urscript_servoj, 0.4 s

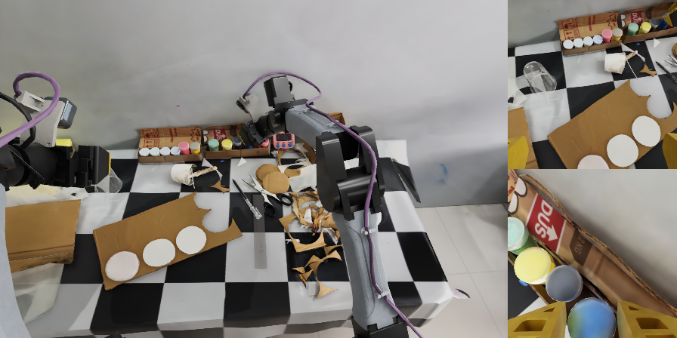R joints 13 138 115 -27 -22 -22, 584 -32 82, 51 50 -70, 69 -73 -2, 27. L joints 24 67 82 -64 27 25, 291 277 311, 71 -18 -68, -22 -98 4, 83. Camera -110 2 723, 66 -5 -75, -7 -100 0
servoj([0.2273, 2.4085, 2.0149, -0.4668, -0.3819, -0.3767]) # right
rq_move(181) # right
servoj([0.4165, 1.1779, 1.4314, -1.1191, 0.4733, 0.4428]) # left
rq_move(28) # left

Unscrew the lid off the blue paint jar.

servoj([0.2559, 2.1682, 1.8433, -0.5014, -0.3480, -0.3309]) # right
rq_move(212) # right
servoj([0.3698, 1.0875, 1.1861, -0.9092, 0.6767, 0.5684]) # left
rq_move(35) # left
